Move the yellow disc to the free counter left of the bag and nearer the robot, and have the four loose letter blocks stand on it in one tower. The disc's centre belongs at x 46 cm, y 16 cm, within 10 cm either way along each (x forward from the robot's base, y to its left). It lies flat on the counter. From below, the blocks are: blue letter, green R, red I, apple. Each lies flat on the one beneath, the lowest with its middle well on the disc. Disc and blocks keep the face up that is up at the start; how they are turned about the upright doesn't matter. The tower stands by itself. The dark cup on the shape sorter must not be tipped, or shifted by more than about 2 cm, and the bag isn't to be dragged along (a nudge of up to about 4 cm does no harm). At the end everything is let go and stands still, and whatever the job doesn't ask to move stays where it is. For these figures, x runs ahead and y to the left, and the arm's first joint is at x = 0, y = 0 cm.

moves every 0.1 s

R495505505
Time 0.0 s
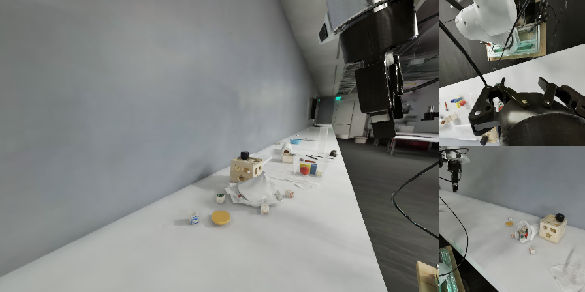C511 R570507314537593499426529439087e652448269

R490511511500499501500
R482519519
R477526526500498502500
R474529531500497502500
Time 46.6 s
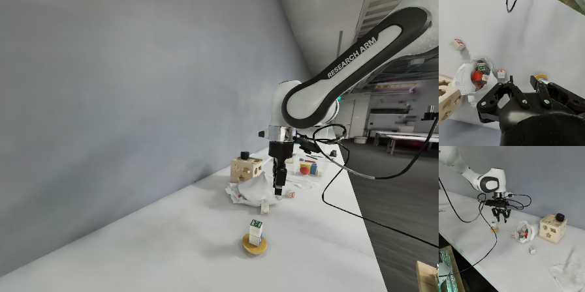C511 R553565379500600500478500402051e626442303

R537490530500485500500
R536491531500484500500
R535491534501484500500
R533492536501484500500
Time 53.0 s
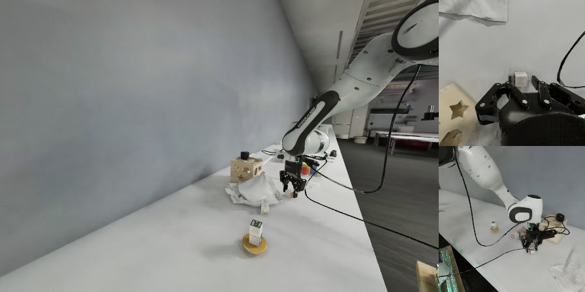C511 R589596430500600500538500407058e618457342

hold
hold
hold
hold
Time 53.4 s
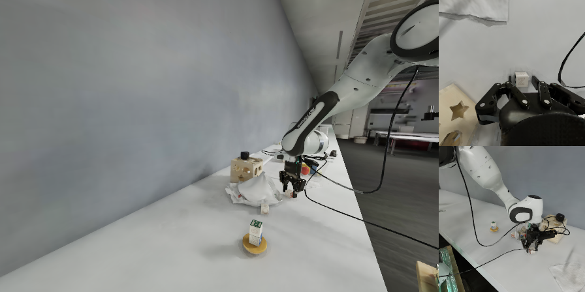C511 R589596430500600500538500407058e617458342

hold
hold
hold
hold
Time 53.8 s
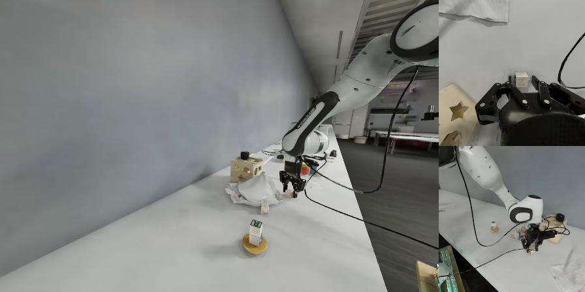C511 R589596430500600500538500407058e617458342

R500499499500500500460
R500500499500500500460
R500500499500500500460
R500500499500500500460
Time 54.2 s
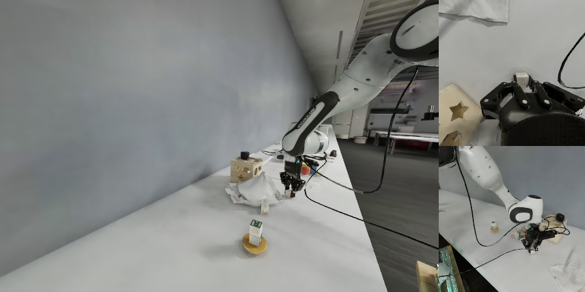C511 R589596430500600501538500407032e617458342

R500500499500500500467
R500500499500500500470
R500492499500500500470
R500484499500500500470
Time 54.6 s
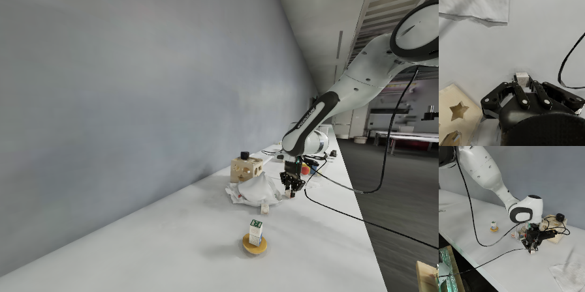C511 R589596431501600501538500407031e618457342

R500469496500501500490
R500456492500502500490
R499448484499504500490
R499445477499505501490
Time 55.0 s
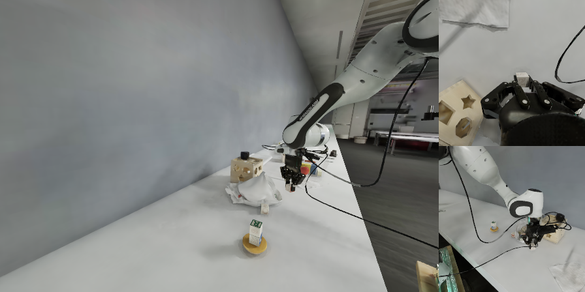C511 R589587431501600501536501407031e619454337

R499449468499507501490
R500455460499508500490
R500462452499509500490
R499466448499510500490
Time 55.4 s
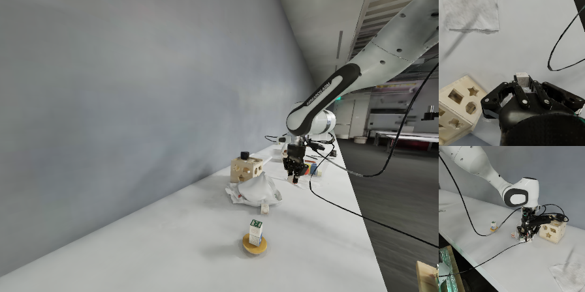C511 R587574423500600501528500404031e623448326

R498470445500510500490
R497473443500511500490
R496476442500511500490
R494478441500512500490
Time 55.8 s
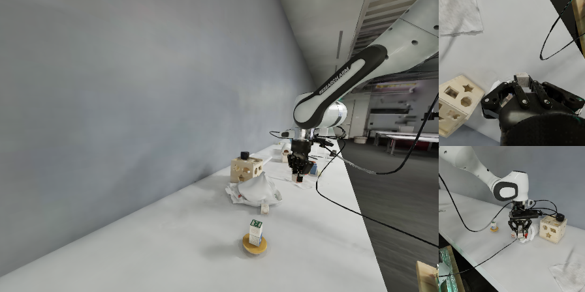C511 R585567410501600500516500401031e627444314

R492481441500512500490
R491483442500512500490
R489486443500512500490
R487488444500513500490
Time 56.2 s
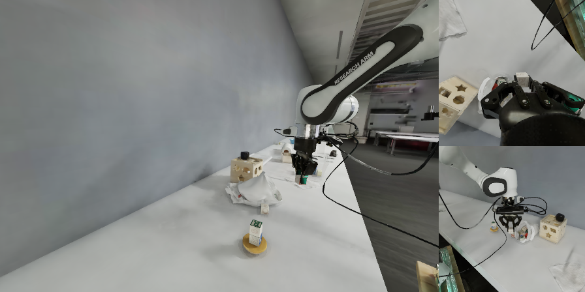C511 R581564396501600500504500400031e631442303

R483490445500513501490
R480491446500514501490
R476493448500514501490
R473495450500514501490
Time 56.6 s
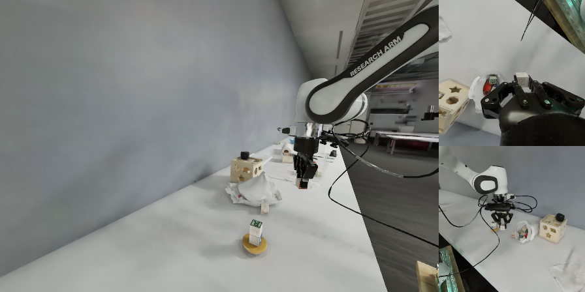C511 R575562383502600501490501400031e634441295

R470497453500514502490
R468499456499514502490
R466501459499514502490
R464502463499513501490
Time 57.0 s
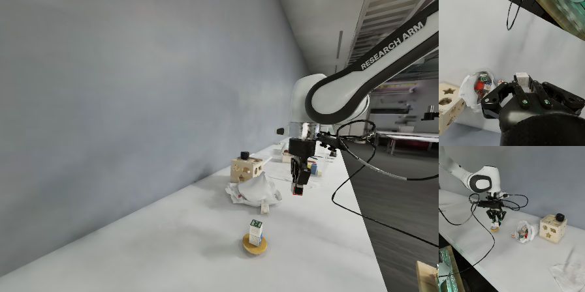C511 R565562372501600501477501403031e634442291

R461504466499513501490
R459505469499512501490
R455507473499512502490
R452509477499511502490
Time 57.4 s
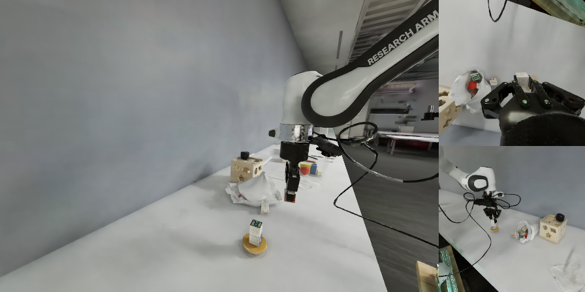C511 R554563363502600502465502406031e632442291

R449512480499511502490
R448514481498510502490
R450515483498509502490
R455515486498507501490
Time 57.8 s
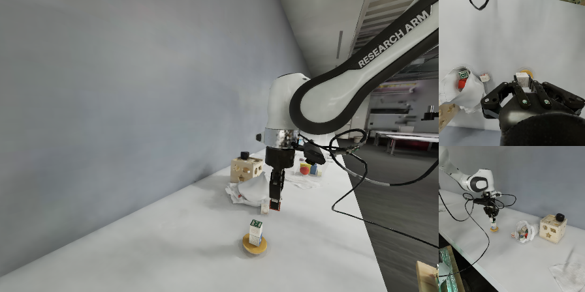C511 R541566357501600501456502410031e626442296

R462514490499506501490
R468514493499504501490
R474513495
R478512495
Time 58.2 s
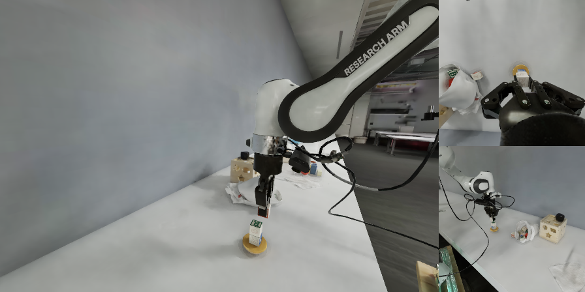C511 R533570354501600500452501412031e621443301

R482510496
R486506497
R489506498
R491507498
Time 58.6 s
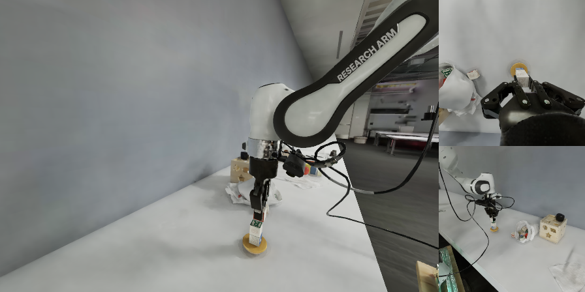C511 R531572354501600500452500412031e619443304

R492509498
R493508498
R494507498
R494507498
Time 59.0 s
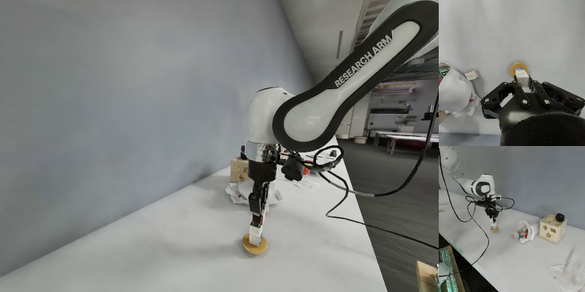C511 R530574354501600500452500412031e618444306

R495505498
R495503498
R495502498
R495501498
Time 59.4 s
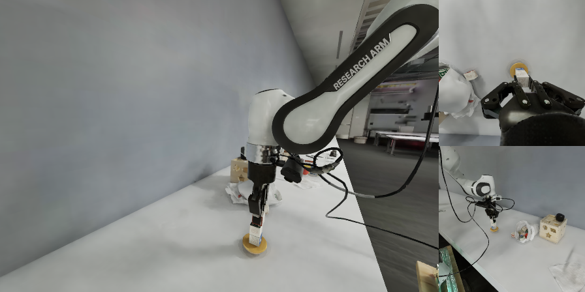C511 R530575353501600500452500412031e617444306

R495500499
R495500498
R496500499
R497500500
R499500501
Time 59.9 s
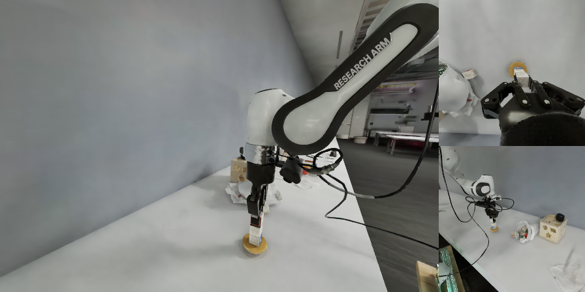C511 R529575353500600500452500412031e617444306

hold
hold
hold
hold
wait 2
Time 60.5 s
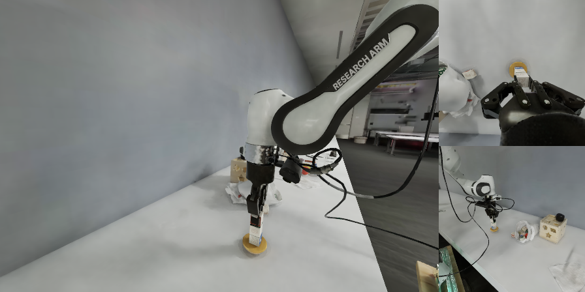C511 R529575353500600500452500412031e617444307

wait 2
R500501500
R500503500
R500503500500500500526
R500502500500500500526
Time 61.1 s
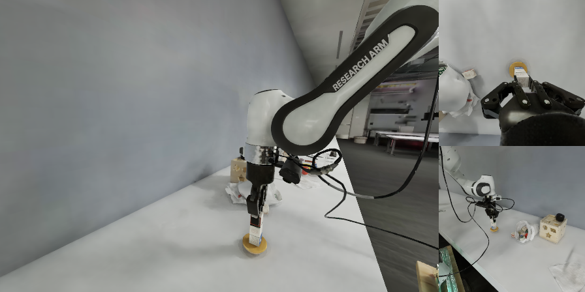C511 R529576353500600500452500412035e617444307

R501502500500500500526
R501501500500500500518
R500501500500501500508
hold
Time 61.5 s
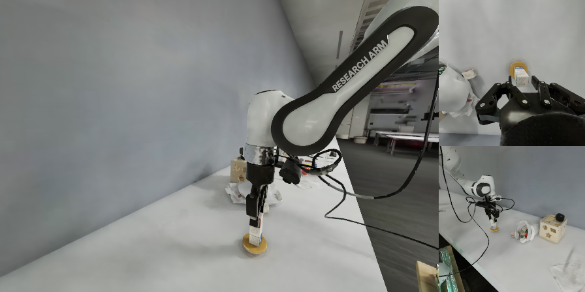C511 R529576353500600500452500412057e617444307

hold
hold
hold
hold
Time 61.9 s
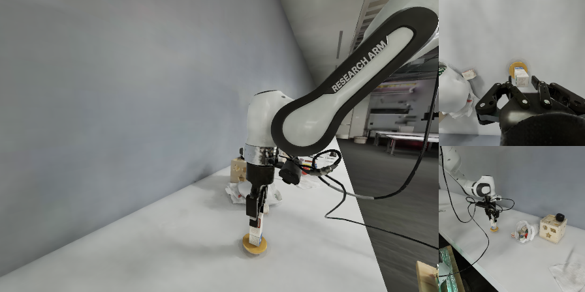C511 R529576353500600500452500412057e616444307

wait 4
R501491500
R501483500
R501475500
R503468499
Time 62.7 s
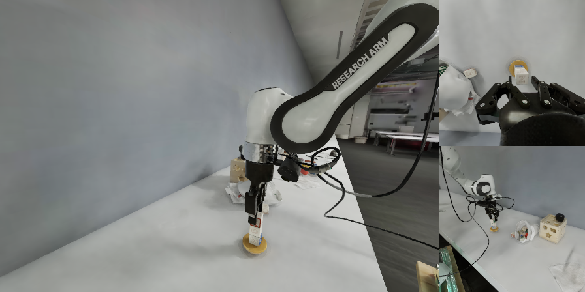C511 R528574354499600501451501413057e617444306

R507467503500502499500
R510468506500505499500
R513475512500509500500
R515481516500513501500
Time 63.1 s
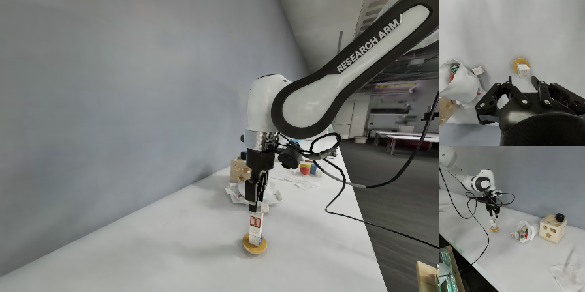C511 R529566358499600504447503415057e620443303

R517488519500516501500
R518493520500518501500
R518497520501520501500
R517499521502521502500
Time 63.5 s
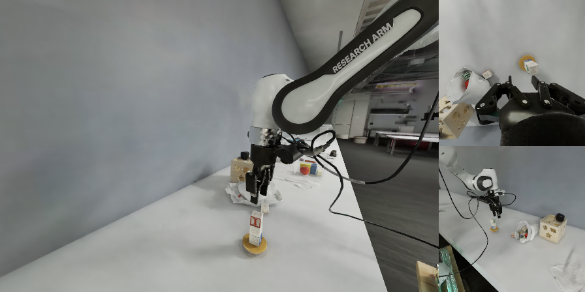C511 R533565364499600505433503426057e621443303

R516501522504523502500
R517504523505524502500
R517507522505524502500
R517509522505525502500
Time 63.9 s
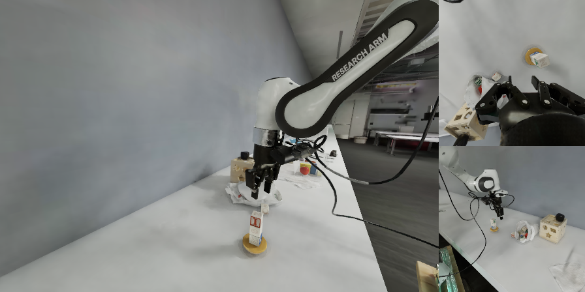C511 R536566372499599510417505444057e621443304

R516510522505525503500
R515511523505525503500
R515513523505525503500
R515514522505526502500
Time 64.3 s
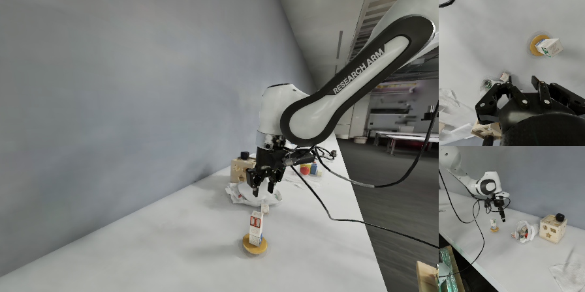C511 R540569379499599516405505468057e621443306

R514515522504525502500
R513516521504525502500
R513516521504523503500
R512517521504523503500
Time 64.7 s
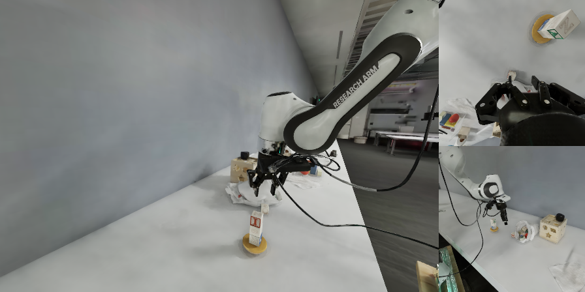C511 R543573385502598521400504492057e619444310

R512518521503521502500
R511519521503520502500
R507514515502514501500
R505513514501511501500
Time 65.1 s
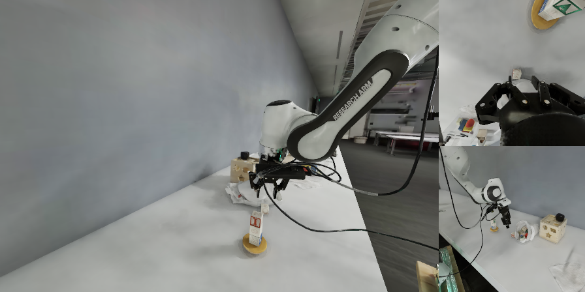C511 R547578390504597524401502511057e618445315

R504513513501510501500
R504512513501509501500
R503510511501507501500
R503510509500504501500
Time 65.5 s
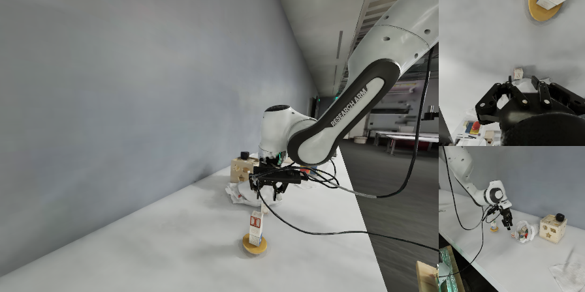C511 R547581392505597525402501519057e617446318

R502509507500503500500
R502509506
R502510506500502500500
R502510506
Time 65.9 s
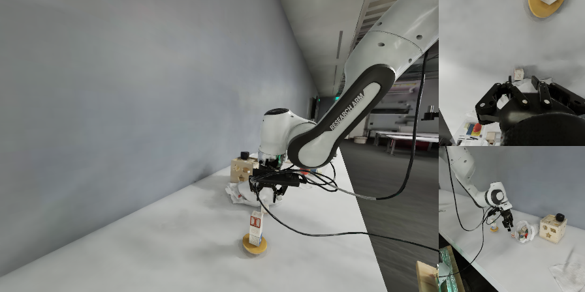C511 R548583393506597525402500521057e616447320

R502509506500502500500
R502506506
R501504505
R501502504
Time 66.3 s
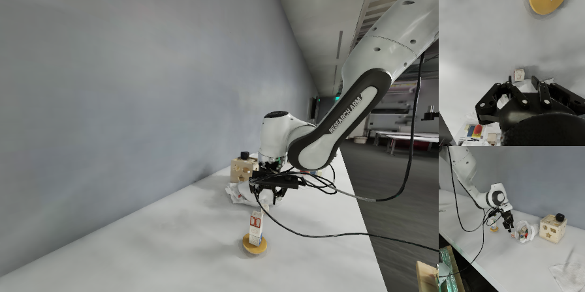C511 R548585394506597525403500522057e616448322

R501501503
R501501503
R501501503
R501501503
hold
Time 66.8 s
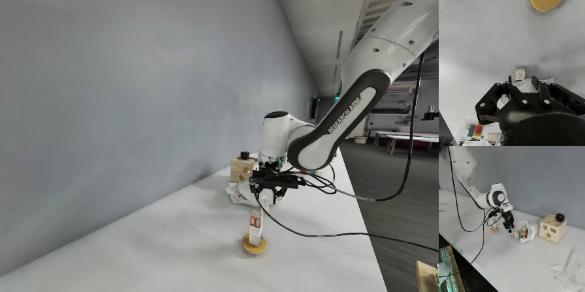C511 R549585395506597525403500523057e616448323

hold
hold
hold
hold
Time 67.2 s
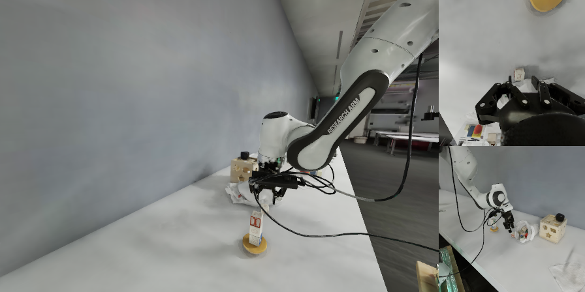C511 R548585395506597525403500523057e615448323

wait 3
R501506501
R501514503
R501519504
R500521505
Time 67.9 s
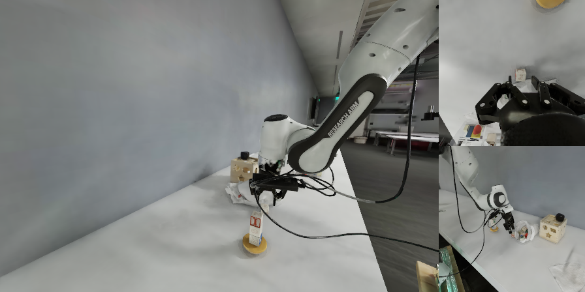C511 R549588396506597525402501522057e615449325

R499520504
R498514503
R497510503
R497508502
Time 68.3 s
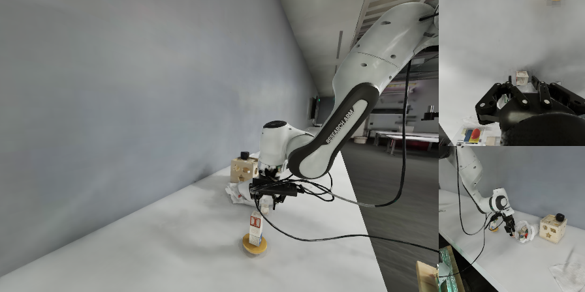C511 R549593396506597524402501522057e613451328

R497508503
R498509502
R498509502
R498508502
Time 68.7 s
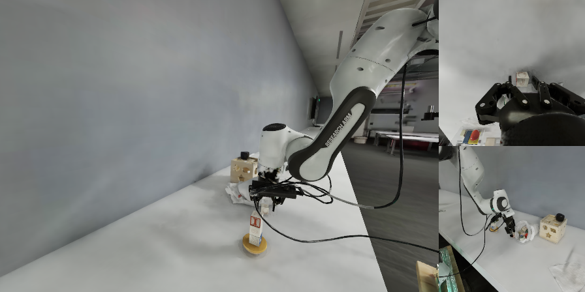C511 R549595397507597524402501522057e613452330

R498506501
R498503501
R498501500
R498500500
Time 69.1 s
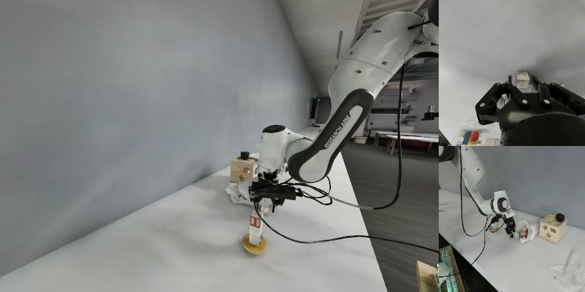C511 R549596397506597524402501522057e612453331

R498500500
hold
hold
hold
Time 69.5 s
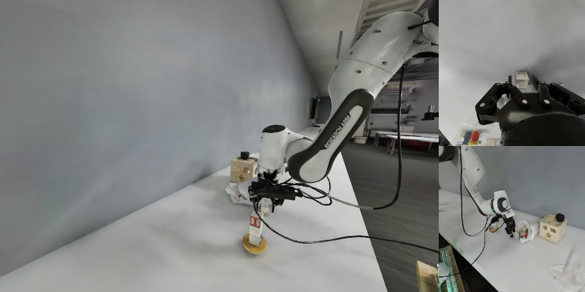C511 R549596397506597525403500522057e612453331

hold
hold
hold
R500500500500499500460
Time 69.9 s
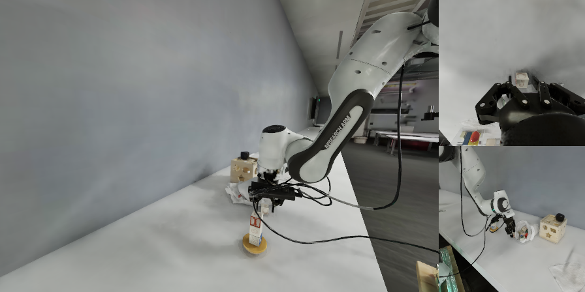C511 R549596397506597525403500523055e612453331

R500500500500499500460
R500500500500499500460
R500500500500500500460
R500500500500500500468
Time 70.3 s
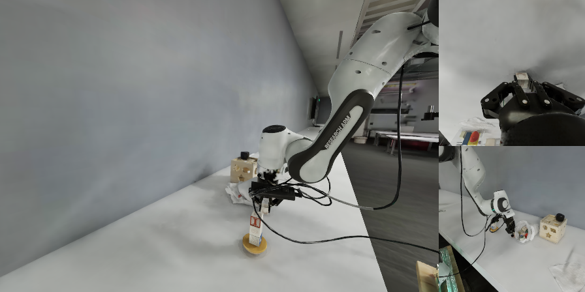C511 R549596397506597525403500522031e612453331

R501500499500500500470
R500493497500500500470
R499485495500500500470
R497474487
R494464479
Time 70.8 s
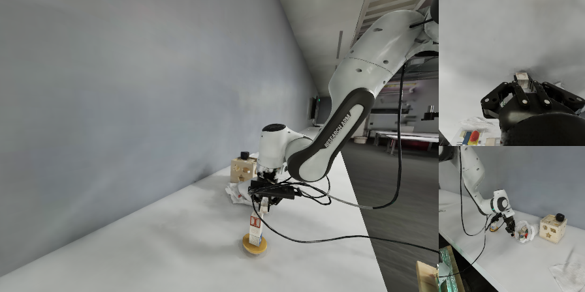C511 R547594397505597525403499523031e612452330

R494457471500502499490
R496454466500504498490
R498455462499506497490
R499457461499506497490
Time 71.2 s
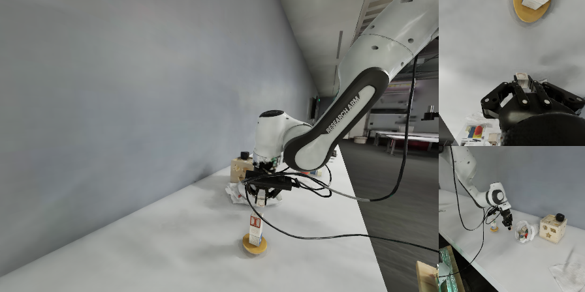C511 R542583391505597525404498526031e615448321

R499461460499507497490
R498464459499508498490
R498467458499510498490
R497468457499510498490
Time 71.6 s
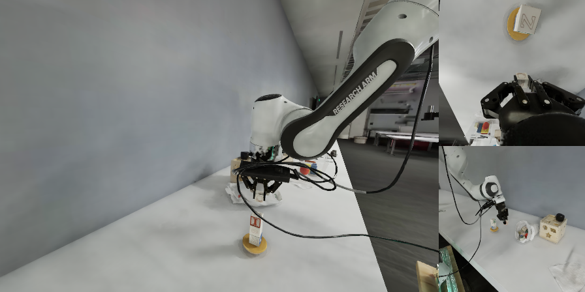C511 R538573381507597525405498532031e617445312

R496471456499510498490
R495472455499510498490
R494474455499510498490
R492476455499510498490
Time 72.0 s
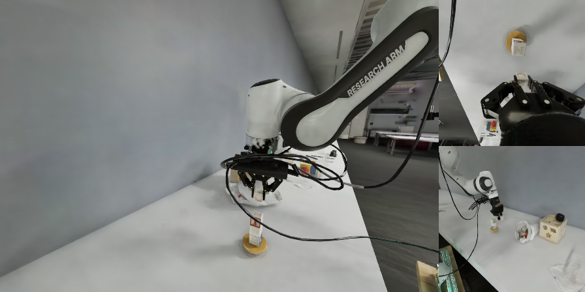C511 R534566370509597524408499540031e619443305

R491480456499509498490
R492485459499508498490
R495489465498506498490
R497497471498505499490
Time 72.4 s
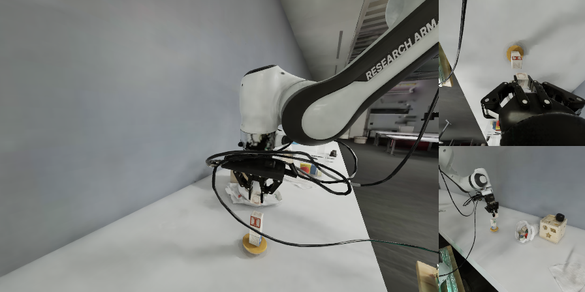C511 R530563360510596524411498545031e620443301

R499501476498504499490
R501504480498504498490
R502506482498503498490
R504508485498503498490
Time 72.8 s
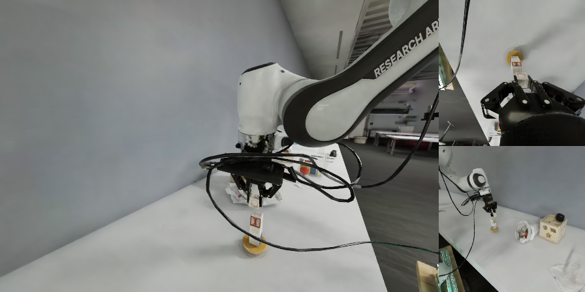C511 R528563356510596524412498547031e619443301

R504510488498502498490
R505511491498502498490
R505510492
R505510493
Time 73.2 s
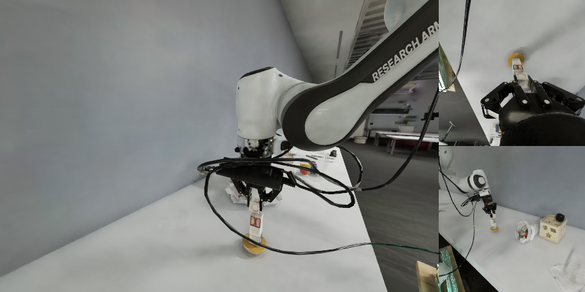C511 R528566354511597523412499548031e618443302

R504509494
R504507495
R503505495
R503503495
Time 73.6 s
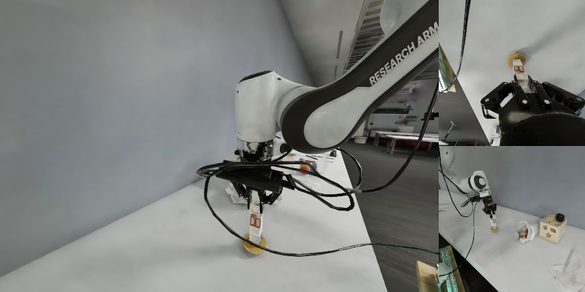C511 R528567354512597522412500548031e617444303

R503502495
R503502496
R503502496
R503502496
R503501498
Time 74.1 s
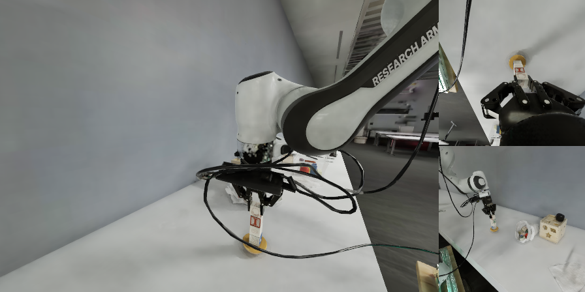C511 R528568353512597522412500548031e617444303

R503500500
R503499502
R502498503
R501498502
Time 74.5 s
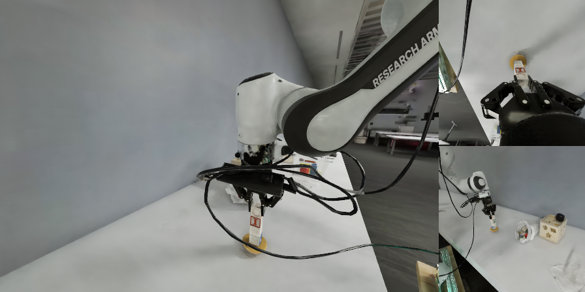C511 R529568353513597522413500549031e617444303

R501498501
R501498500
R501498499
hold
